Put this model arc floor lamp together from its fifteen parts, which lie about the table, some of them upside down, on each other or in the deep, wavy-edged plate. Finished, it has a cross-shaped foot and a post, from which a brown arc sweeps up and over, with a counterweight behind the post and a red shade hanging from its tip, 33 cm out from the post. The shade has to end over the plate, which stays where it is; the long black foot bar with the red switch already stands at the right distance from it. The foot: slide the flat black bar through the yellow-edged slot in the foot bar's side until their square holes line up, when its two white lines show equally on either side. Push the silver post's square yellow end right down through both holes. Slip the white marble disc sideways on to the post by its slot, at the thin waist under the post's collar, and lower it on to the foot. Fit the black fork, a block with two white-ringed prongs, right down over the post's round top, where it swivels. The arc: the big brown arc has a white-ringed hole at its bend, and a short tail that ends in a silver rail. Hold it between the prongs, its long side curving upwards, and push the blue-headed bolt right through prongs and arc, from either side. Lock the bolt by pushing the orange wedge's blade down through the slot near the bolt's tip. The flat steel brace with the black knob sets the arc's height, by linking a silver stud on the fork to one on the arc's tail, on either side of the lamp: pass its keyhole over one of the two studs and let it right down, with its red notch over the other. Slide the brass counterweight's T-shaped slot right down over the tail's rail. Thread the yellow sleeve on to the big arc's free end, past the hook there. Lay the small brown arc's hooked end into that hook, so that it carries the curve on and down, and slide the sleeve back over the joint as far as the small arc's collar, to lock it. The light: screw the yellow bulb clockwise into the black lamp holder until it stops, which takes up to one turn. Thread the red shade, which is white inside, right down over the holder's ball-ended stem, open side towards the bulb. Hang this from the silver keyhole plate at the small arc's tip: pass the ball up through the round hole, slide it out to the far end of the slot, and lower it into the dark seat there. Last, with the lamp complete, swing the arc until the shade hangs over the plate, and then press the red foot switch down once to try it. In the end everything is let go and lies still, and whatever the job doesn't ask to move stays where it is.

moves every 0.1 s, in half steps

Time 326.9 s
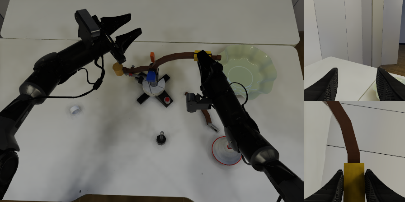C568 R536648344466507594485401502022 L494634359583494555555505417042

R503502484498514498500
R503500490498510498500
R503500494
R502500496
R502502496
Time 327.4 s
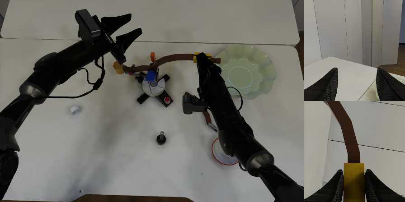C568 R535648342472507596484401503022 L495634359583494555555505417042

R502500496
R502500496
hold
hold
hold
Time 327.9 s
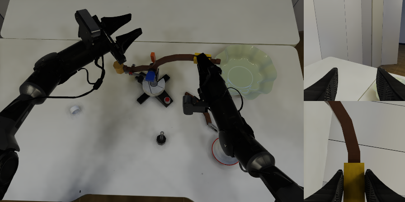C568 R535648342472508596484401504022 L495634359583494555555505417042

hold
hold
R500500500500500500532
R500500500500500500532
R500500500502500500519
hold
